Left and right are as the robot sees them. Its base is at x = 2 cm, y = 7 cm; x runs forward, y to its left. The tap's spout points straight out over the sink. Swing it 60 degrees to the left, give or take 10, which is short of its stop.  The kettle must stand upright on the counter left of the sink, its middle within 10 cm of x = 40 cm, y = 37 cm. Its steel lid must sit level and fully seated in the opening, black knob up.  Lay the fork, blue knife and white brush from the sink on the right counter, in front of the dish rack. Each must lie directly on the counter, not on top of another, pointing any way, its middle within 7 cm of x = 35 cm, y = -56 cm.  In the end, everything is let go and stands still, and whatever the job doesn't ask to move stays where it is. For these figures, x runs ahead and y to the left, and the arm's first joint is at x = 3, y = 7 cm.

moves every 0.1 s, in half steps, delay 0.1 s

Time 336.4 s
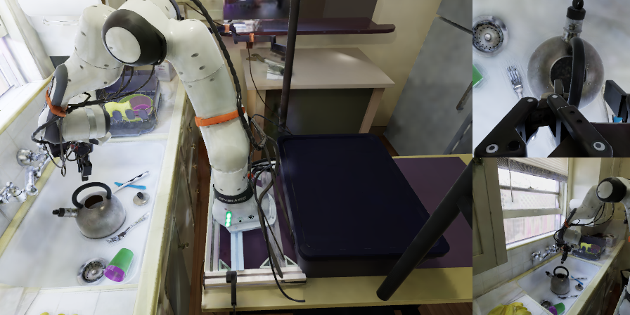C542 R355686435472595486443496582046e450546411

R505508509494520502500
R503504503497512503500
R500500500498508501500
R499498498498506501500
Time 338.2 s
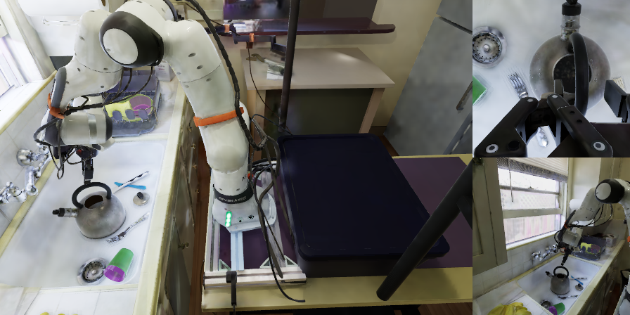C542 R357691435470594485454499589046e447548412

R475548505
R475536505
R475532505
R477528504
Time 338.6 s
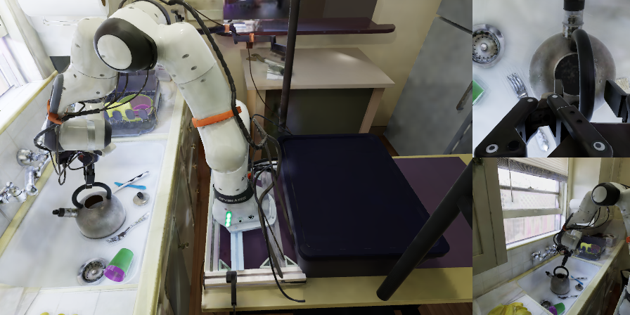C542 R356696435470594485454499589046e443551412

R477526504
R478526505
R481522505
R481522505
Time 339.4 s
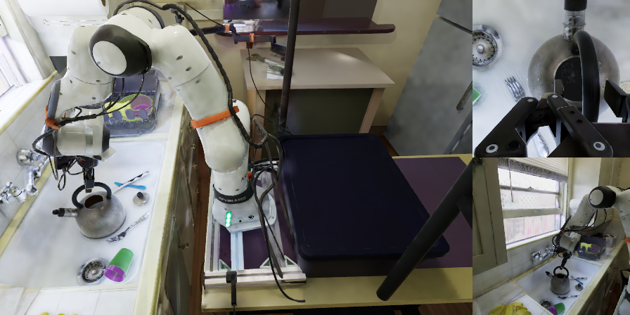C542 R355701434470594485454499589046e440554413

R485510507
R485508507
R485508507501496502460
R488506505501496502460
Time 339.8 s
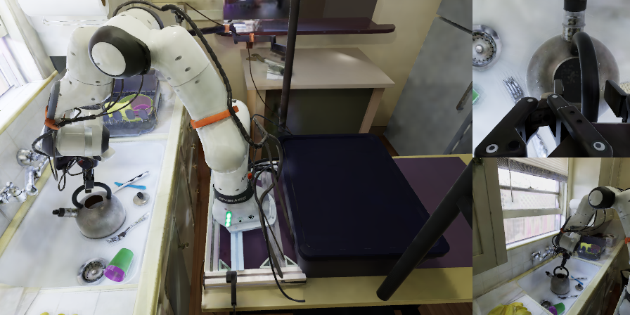C542 R354702434470594485453499588044e439555413

R493506504500498500460
R496504501500498500467
R498500501500500500476
R503496500500500500482
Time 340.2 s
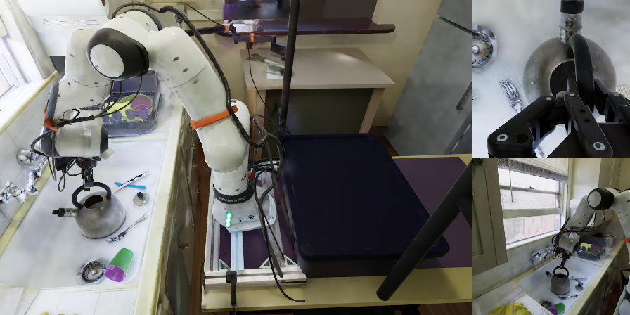C542 R352702435470594486452498588019e438555413

R503496500500500500482
R504496499500500500482
R503496500
R504496499
R503496500
R504496499
R504496499
R504496499
R503496500
R504496499
R504496499
R504496499
R504496499
R504468499
R502438499
R507404499
R507372496497498500490
R521340493496496501490
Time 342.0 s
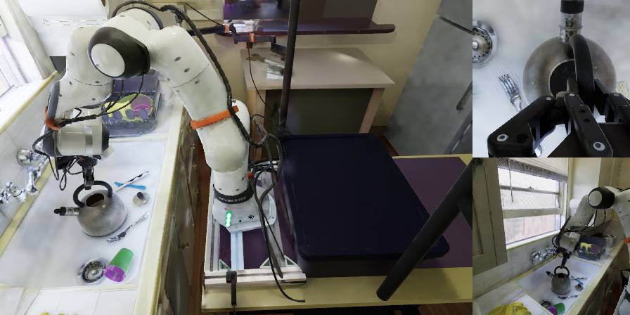C542 R354700436471595487451498587019e440554413

R519360489494496502490
R537352488496494501490
R555348488494490499490
R572338490496486498490
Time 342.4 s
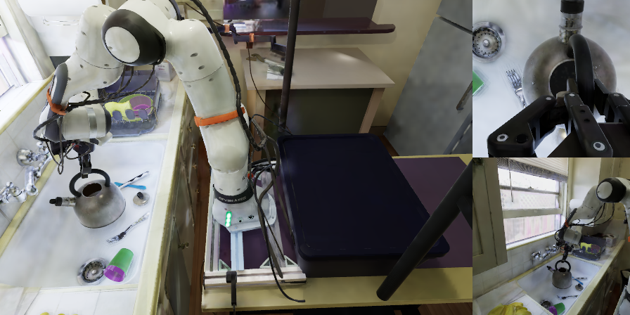C542 R356685437472595485448498585019e452545411

R558366488496490501490
R565358478496490501490
R573354466496486501490
R579356435496482498490
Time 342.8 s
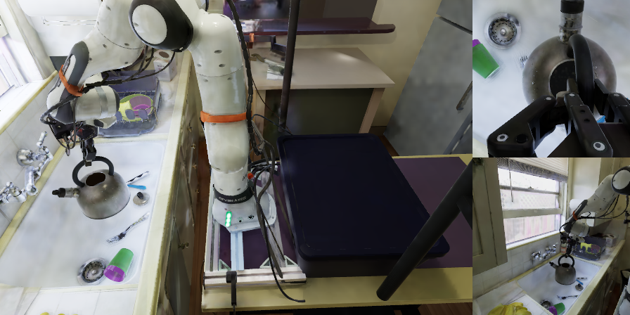C542 R365669436475595482441499581019e468538412

R561382445497488500490
R562388428497488500490
R552412418498490501490
R544428406500490500490
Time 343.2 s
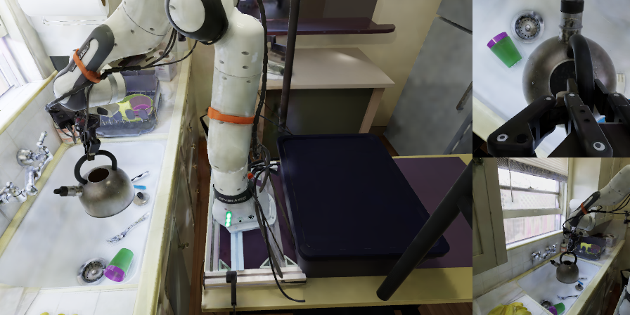C542 R375657428478595478433502575019e485534411

R538438401500492500490
R527446426
R523450427501496502490
R520452427501496502490
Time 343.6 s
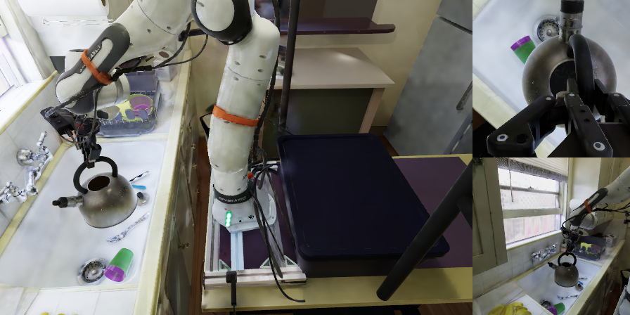C542 R381653414481595476429503570019e495533410

R522452417501494502490
R515454430
R517452426501496502490
R517452423501496502490
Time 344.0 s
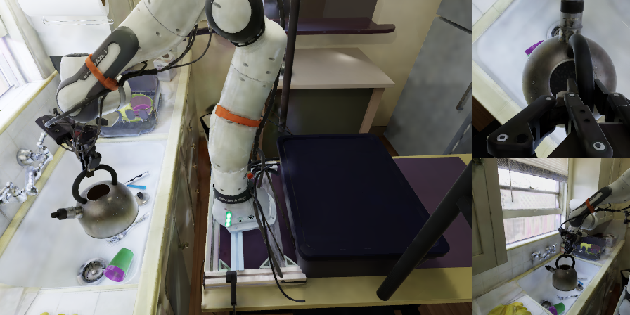C542 R384653403483595476425503566019e499533409

R518452412501496502490
R514452426
R514452423498498501490
R516452419498496501490
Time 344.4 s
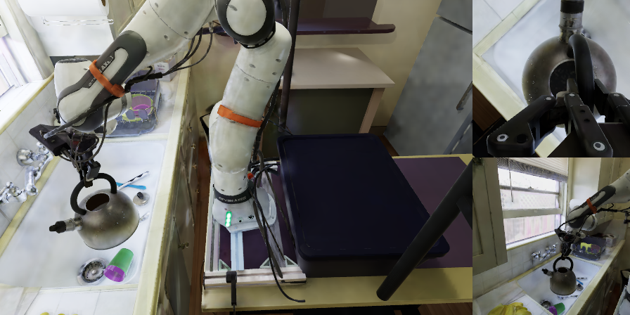C542 R388652392484596476422503563019e503534408

R517452411498496501490
R513452425
R513452419497498503490
R514452413496498501490
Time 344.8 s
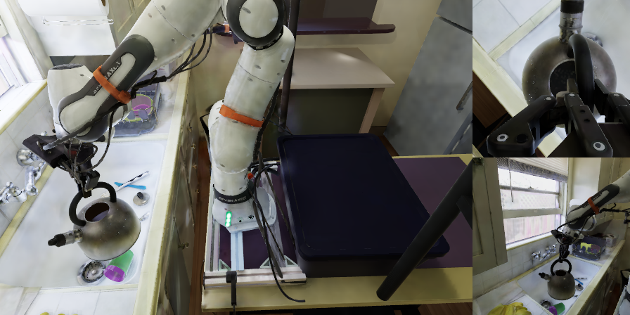C542 R391651381487596476419503559019e505534407

R516452404496496501490
R512452417
R512452415494498502490
R513452412494498502490
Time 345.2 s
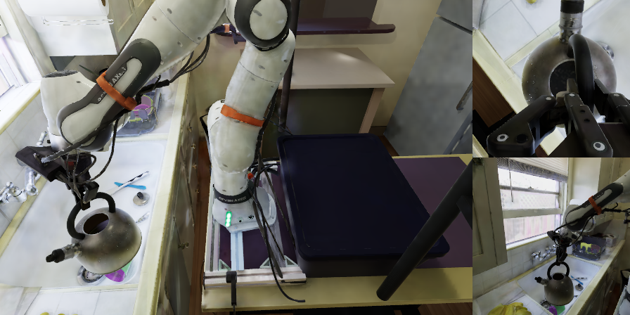C542 R395650370488596475416504555019e507534407

R515450402496496501490
R509452417
R510454411496500501490
R509456407494500502490
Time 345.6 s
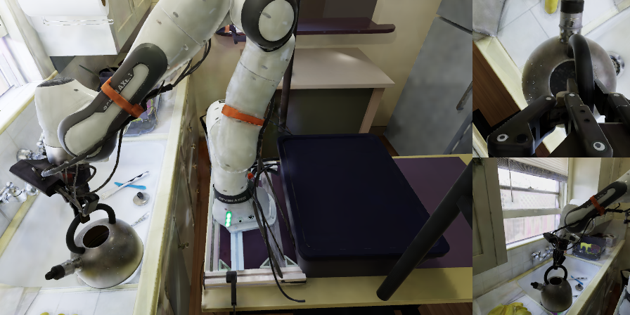C542 R399650359490596475414504551019e507534406

R507458406494500502490
R510466399494502502490
R507474398494504502490
R496474417494506502490
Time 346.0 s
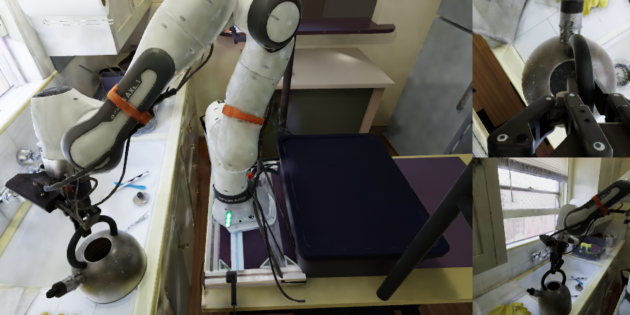C542 R404650349492596474412505548019e508534405

R492482421495506504490
R488484426495508504490
R488484429495508504490
R486488439493508504490
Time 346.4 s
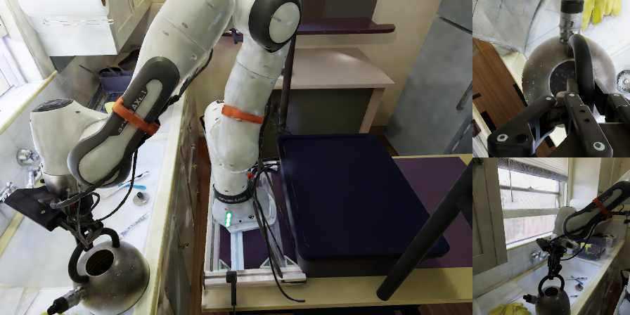C542 R407652341492597475412505547019e506534404

R481490448493508504490
R477484459493508504490
R476486465494506502490
R477484469494506502490
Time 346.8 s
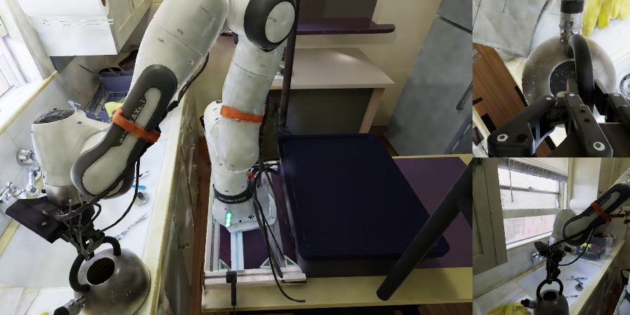C542 R408656338492596475412505548019e503534402

R479480468493506504490
R480484470494506505490
R481488471495506504490
R483492473495504504490
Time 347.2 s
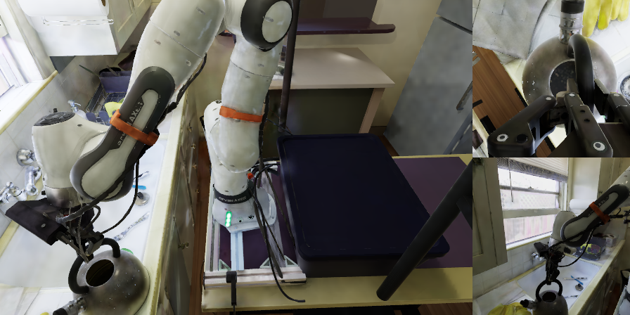C542 R407657337491596474413505548019e502533402

R484496474496504501490
R485496476496504501490
R488494476
R488494476
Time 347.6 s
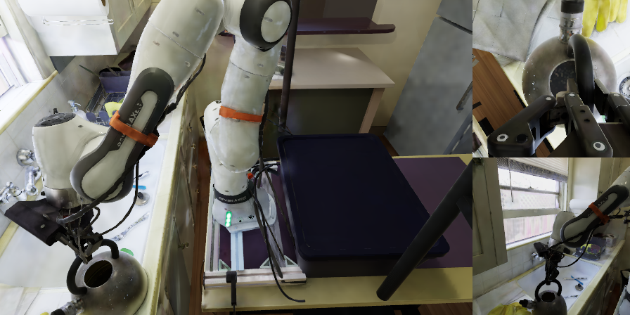C542 R407657337490596474413505549019e501533402

R489494478
R489494478
R489494478
R489494478
R490494482
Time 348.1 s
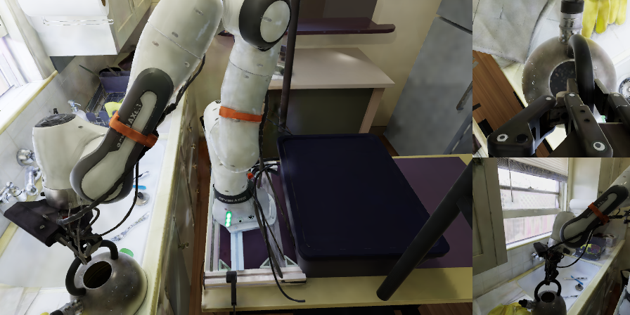C542 R406657336490596473413504549019e500533402

R493494485
R494494492
R496494498
R498494501
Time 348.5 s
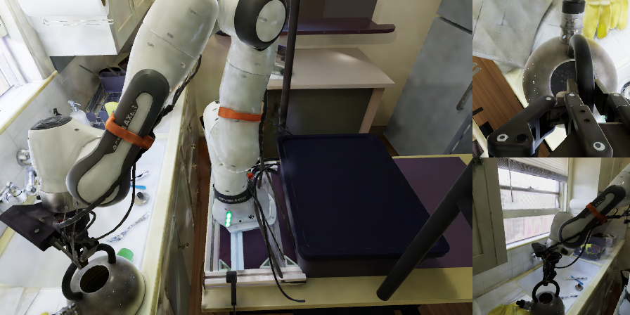C542 R406657334490596473413505550019e498533401

R498494504
R499494506
R499494506
R499494506
R499494506
R501494504
R500494503
R501494502
R501494502
R501494502501500502524
R501494502501500502524
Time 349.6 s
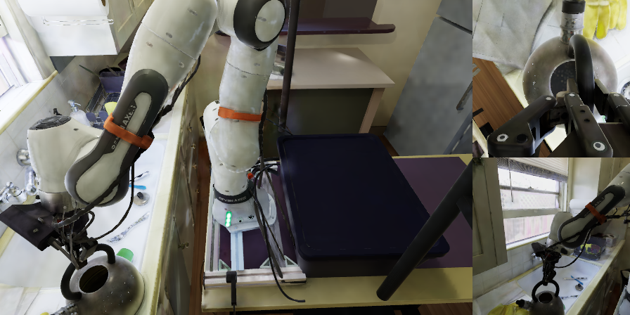C542 R405657334490596472414506550019e499533401

R503494503500500500524
R509506508502500499516
R518496522503498495507
R519476536502496493500
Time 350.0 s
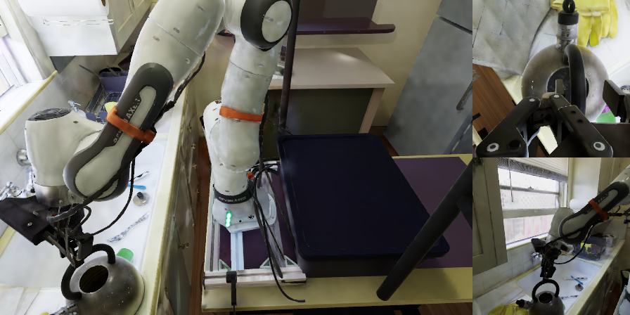C542 R404652333487595471414503550043e502534402

R508476563499490493500
R495482585498482494500
R488498595497476497500
R485522601496474495500
